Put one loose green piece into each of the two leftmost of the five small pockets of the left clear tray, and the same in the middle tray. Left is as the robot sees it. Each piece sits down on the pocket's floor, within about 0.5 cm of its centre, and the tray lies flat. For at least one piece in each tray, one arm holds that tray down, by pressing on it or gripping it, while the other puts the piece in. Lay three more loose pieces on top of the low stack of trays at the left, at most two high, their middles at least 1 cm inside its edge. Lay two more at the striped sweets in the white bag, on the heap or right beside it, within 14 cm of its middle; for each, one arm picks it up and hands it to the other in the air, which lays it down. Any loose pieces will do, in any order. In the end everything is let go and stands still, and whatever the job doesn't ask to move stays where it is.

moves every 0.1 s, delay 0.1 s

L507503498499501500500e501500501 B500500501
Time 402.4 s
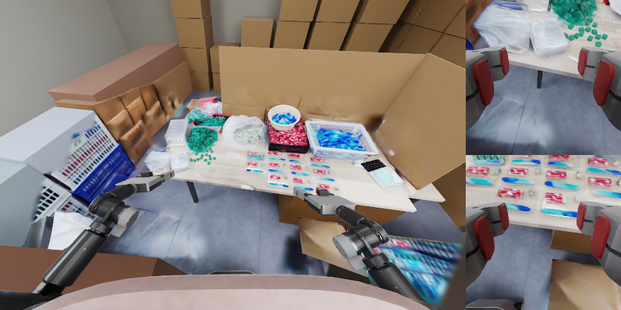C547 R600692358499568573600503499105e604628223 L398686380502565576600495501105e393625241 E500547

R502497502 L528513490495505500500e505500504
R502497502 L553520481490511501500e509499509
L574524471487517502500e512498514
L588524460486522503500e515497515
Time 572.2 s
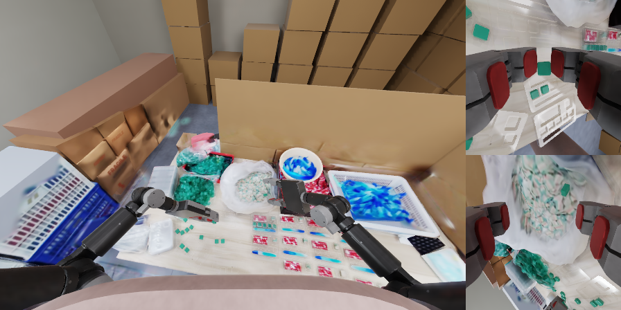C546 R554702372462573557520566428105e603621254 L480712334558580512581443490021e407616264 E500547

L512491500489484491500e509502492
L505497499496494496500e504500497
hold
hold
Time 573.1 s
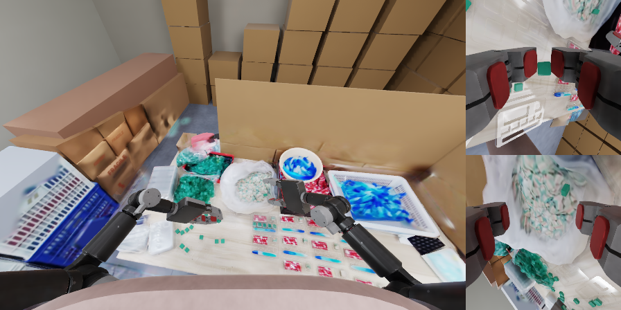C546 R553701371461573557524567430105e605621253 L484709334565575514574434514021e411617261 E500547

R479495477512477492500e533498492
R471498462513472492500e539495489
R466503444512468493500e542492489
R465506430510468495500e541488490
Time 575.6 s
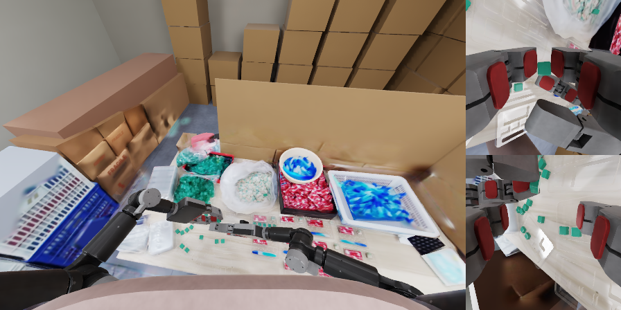C546 R484710321427563526566575503106e600623252 L484709334565575515574434515021e411617261 E500547

R498499500
hold
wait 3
R499500506e499498506
R499500516e496494517
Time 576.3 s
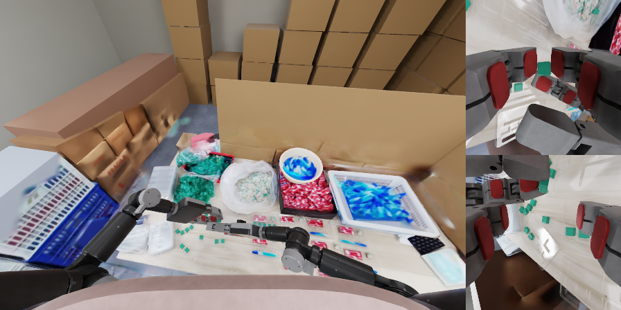C546 R483709321427563526566575503106e597623253 L484709334565575514574434514021e411617261 E500547

R499499519e496493519
R499498511e498496510
R500499502
hold
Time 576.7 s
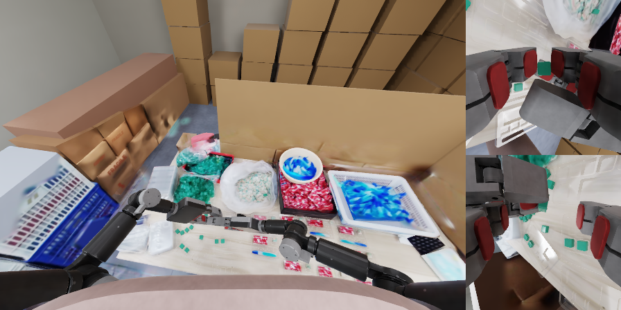C546 R483709327427563526566575503106e596621258 L484709334565575514574434515021e411617261 E500547

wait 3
Re500500500
R499499498e500501498
R498500497e499501497
Re499500499
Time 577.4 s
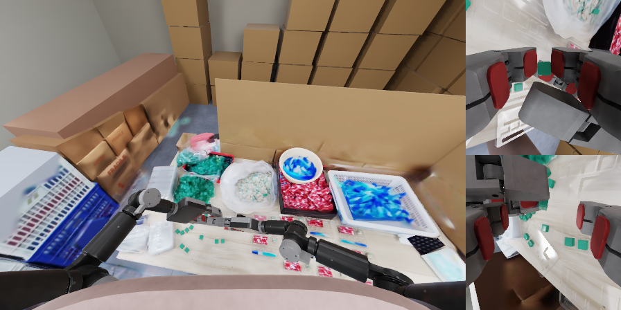C546 R483709327427563526566575503106e596621258 L484709334565575514574434515021e411617261 E500547

hold
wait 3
R500500500500500500460
R500500501500500500460
R500500500500500500478
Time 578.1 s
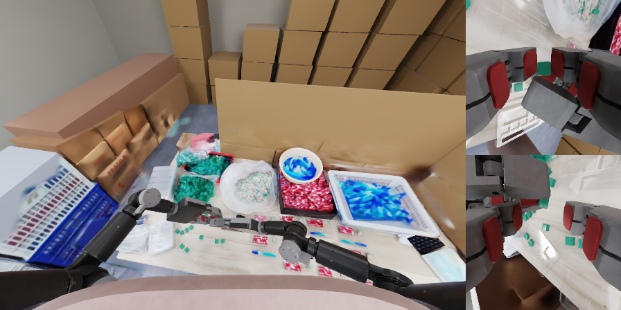C546 R482709326427563526566575503067e596621258 L484709334565575514574434515021e411617261 E500547

R500499500500500500480
hold
R500500500e495501494
R500500500500500500491e494502493
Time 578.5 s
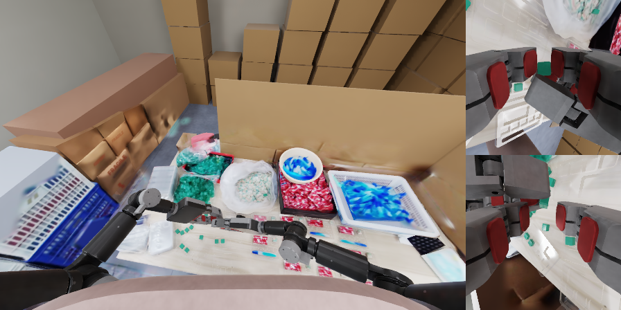C546 R482709326427563526566575504045e596621258 L484709334565575514574434515021e411617261 E500547

R499499500500501501493
R500500500500500500496
hold
R501499501500500500494
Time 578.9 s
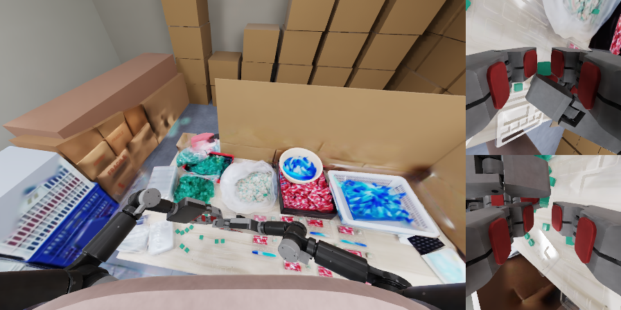C546 R482709326427563526566575503033e595621256 L484709334565575514574434515021e411617261 E500547

R500500500500500500495
hold
hold
R501500500500500500493
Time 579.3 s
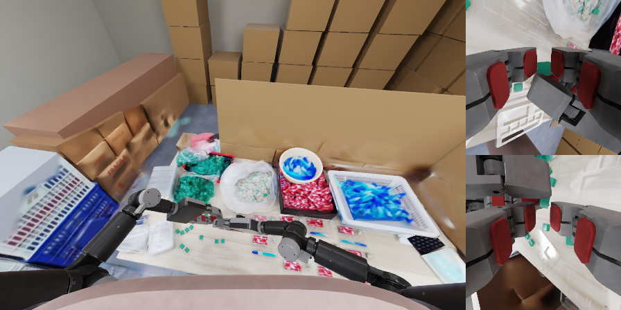C546 R482709326427563526566575503027e594621256 L484709334565575515574434515021e411617261 E500547

R500500500500500500493
hold
hold
Re496501496
Re496501496
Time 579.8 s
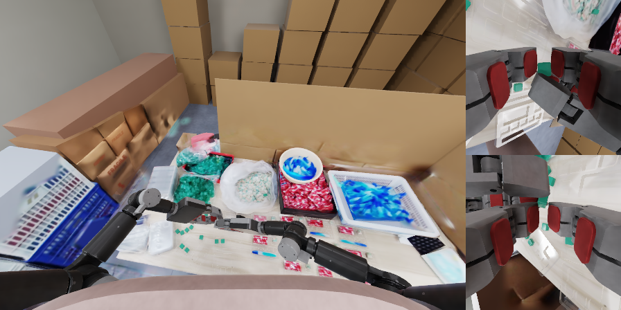C546 R482709326427563526566575503019e594621256 L484709334565575515574434515021e411617261 E500547

hold
hold
hold
hold
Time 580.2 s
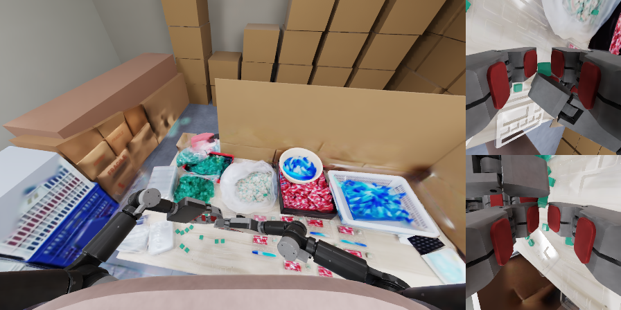C546 R482709326427563526566575503019e593622255 L484709335565575515573434515021e411617261 E500547

hold
hold
hold
hold
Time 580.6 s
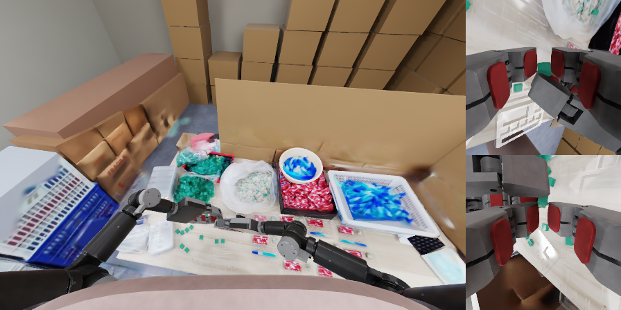C546 R482709326427563526566575503019e593622255 L484709335565575515573434515021e411617261 E500547

hold
hold
hold
R500500500500500500495
R500500500500500500495
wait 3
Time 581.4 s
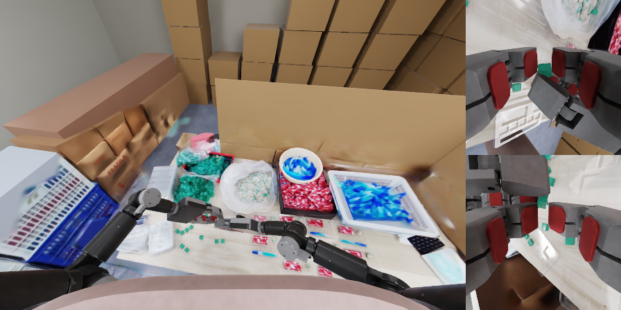C546 R482709326427563526566575503013e593622255 L485708335565575515573434515021e411617261 E500547

hold
hold
hold
L500500501500500500528
L499500502500500500528
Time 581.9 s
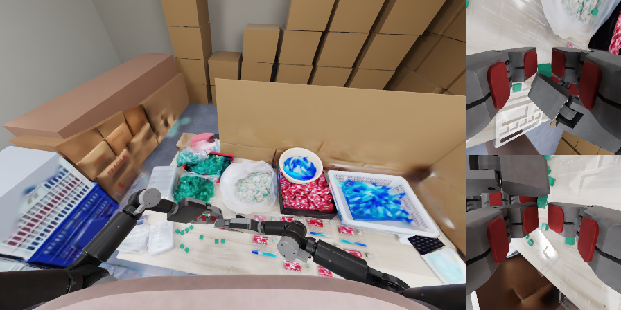C546 R482709326427563526566575503014e593622255 L484709334565575515573434515032e411617261 E500547

L496497503500500500540
L494494504500500500540
R502497499 L492492503500500500537
R504495498 L491490502500500500520
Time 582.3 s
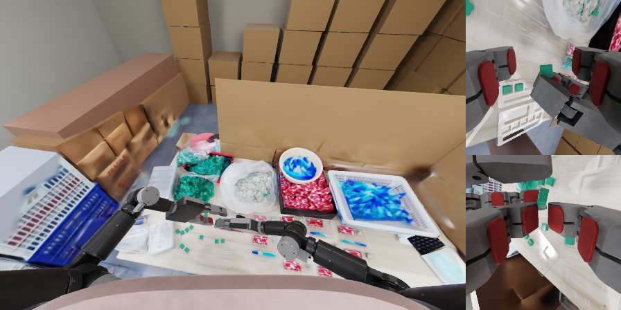C546 R482709326427563526566575503014e593622255 L482707335565575514574434515095e410617262 E500547

R505494499 L490489502500500500506
R503496499 L494493501
R509490497 L492491501
R517481494 L488486501
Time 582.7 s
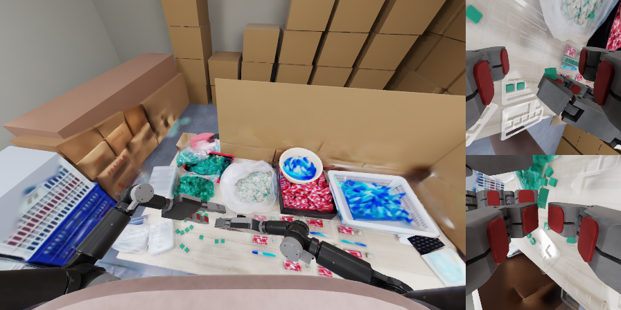C546 R484706325427563526566575503014e596622253 L479703336565575514574434514106e408617262 E500547

R520478493 L485484502
R520478493 L485484502
R511488496 L492491501
R502497499 L498498501
